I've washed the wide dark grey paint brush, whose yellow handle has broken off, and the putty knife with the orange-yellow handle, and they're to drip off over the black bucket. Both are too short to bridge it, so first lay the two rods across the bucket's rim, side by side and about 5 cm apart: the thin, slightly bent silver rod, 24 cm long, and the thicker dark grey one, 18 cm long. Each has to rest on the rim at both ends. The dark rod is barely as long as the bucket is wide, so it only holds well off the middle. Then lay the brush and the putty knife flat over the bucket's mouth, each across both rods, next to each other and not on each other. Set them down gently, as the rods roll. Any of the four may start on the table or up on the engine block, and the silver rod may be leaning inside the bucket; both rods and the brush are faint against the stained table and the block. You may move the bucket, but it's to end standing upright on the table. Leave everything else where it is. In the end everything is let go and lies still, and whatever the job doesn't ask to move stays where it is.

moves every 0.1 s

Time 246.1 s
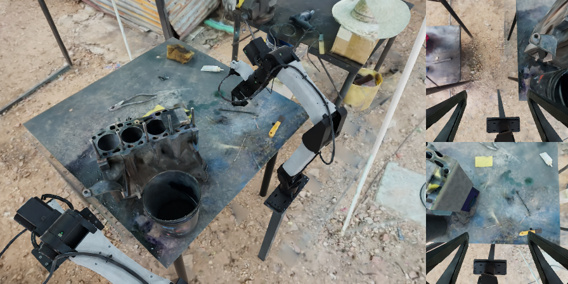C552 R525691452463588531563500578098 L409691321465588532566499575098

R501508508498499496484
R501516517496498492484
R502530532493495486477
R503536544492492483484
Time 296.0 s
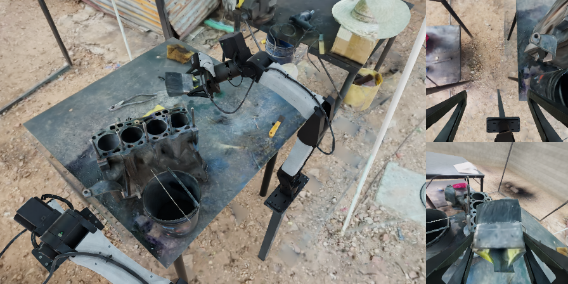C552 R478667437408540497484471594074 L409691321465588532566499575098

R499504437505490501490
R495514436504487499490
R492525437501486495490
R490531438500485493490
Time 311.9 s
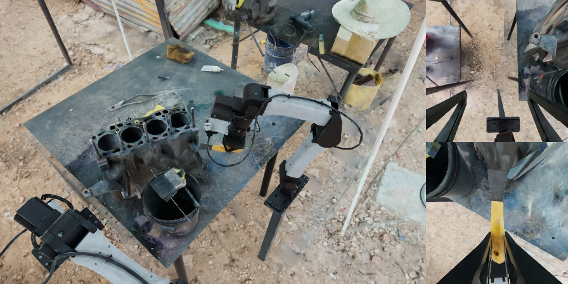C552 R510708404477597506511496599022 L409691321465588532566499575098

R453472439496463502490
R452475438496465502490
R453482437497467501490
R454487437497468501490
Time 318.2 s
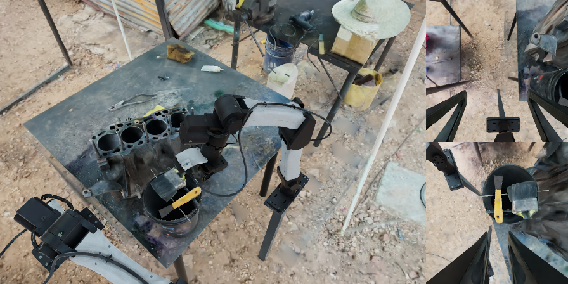C552 R490695369470594485446496584034 L409691321465588532566499575098

hold
hold
hold
hold
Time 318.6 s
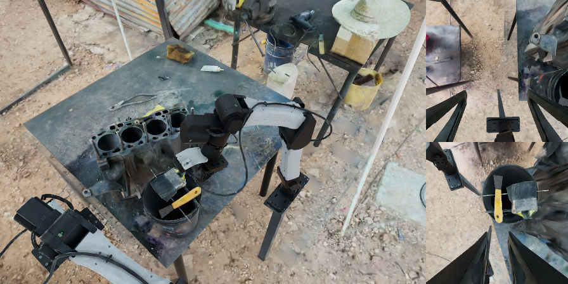C552 R490694369470594485445496584034 L409691321465588532566499575098

hold
hold
hold
hold
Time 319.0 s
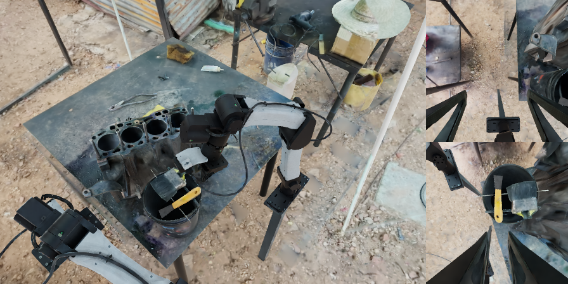C552 R490694369470594485446496584034 L409691321465588532566499575098

hold
hold
hold
hold
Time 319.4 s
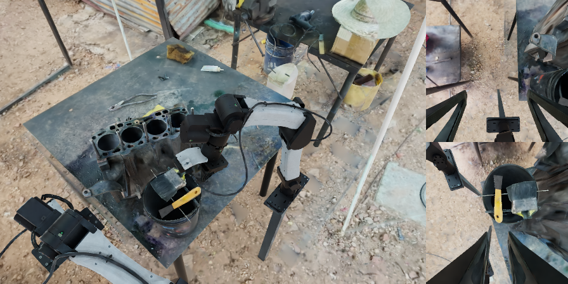C552 R490694369470594485446496584034 L409691321465588532566499575098

done
